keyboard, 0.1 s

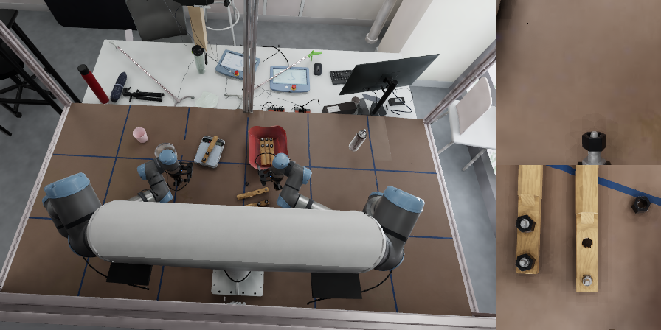R 176 1534 592, 0 100 -1, -29 1 96, 41. L -370 1568 627, 0 100 0, 0 0 -100, 21. Camera 1609, 1 91 42, 100 -2 0

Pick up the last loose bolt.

R> x1 L> d14 r30 s6 i1 q1 l4 x21
